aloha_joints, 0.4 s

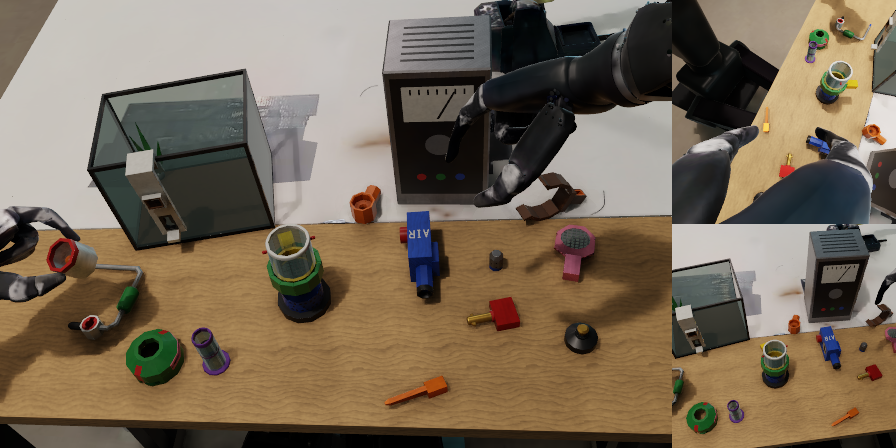R joints -81 -62 68 0 34 10 40, 430 -157 257, -36 60 -72, 87 49 -2, 52, tips -18 68 182, -20 140 190, -26 87 129, -44 91 126, -64 96 121. L joints -9 31 22 -10 2 -7 -49, 381 266 158, 7 -91 -42, 92 -11 38, 35, tips 10 93 158, 9 157 163, 19 114 109, 37 109 105, 54 114 103. Camera 12 -189 710, 60 23 -76, 19 -97 -14
[-0.149, 0.548, 0.387, -0.176, 0.042, -0.130, -0.854, 0.44, 0.010, 0.093, 0.158, 0.009, 0.157, 0.163, 0.019, 0.114, 0.109, 0.037, 0.109, 0.105, 0.054, 0.114, 0.103, -1.408, -1.088, 1.191, 0.003, 0.599, 0.175, 0.699, 0.62, -0.018, 0.068, 0.182, -0.020, 0.140, 0.190, -0.026, 0.087, 0.129, -0.044, 0.091, 0.126, -0.064, 0.096, 0.121]

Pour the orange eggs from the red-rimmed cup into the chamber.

[-0.168, 0.554, 0.387, -0.165, 0.020, -0.172, -0.862, 0.00, 0.010, 0.093, 0.158, 0.009, 0.157, 0.163, 0.019, 0.114, 0.109, 0.036, 0.109, 0.105, 0.054, 0.114, 0.103, -1.408, -1.088, 1.191, 0.003, 0.599, 0.175, 0.699, 0.67, -0.018, 0.068, 0.182, -0.020, 0.140, 0.190, -0.026, 0.087, 0.129, -0.044, 0.091, 0.126, -0.064, 0.096, 0.121]
